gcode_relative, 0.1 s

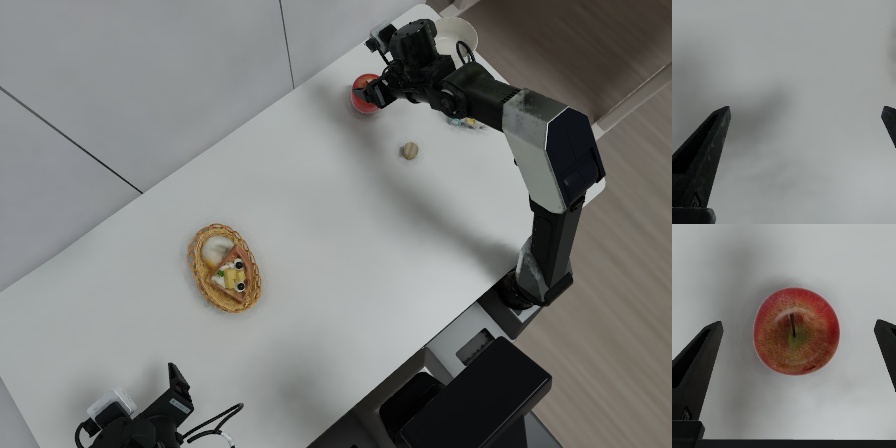R 506 -341 110, 72 -1 -70, -1 -100 0, 92. L 298 316 132, 71 3 -71, 4 -100 0, 91. Camera 173 33 839, 20 -16 -97, -63 -77 0

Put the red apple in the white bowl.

T1 G91 G1 X2.6 Y-0.1 Z-10.9
T2 G91 G1 X0.0 Y0.0 Z0.0 A0.0 B0.0 C0.0 S91.3
